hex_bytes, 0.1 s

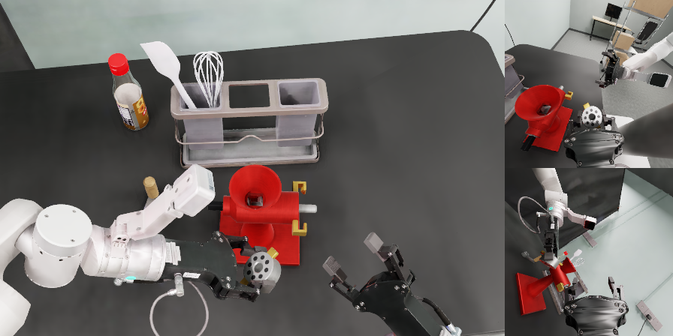R 125 646 238, -65 -36 66, 54 -84 8, 70. L 7 700 243, 89 45 6, 19 -26 -95, 46. Camera 841, 0 87 49, 100 0 0

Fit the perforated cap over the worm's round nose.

80080280F8008008000008958328347C08767A9FE0
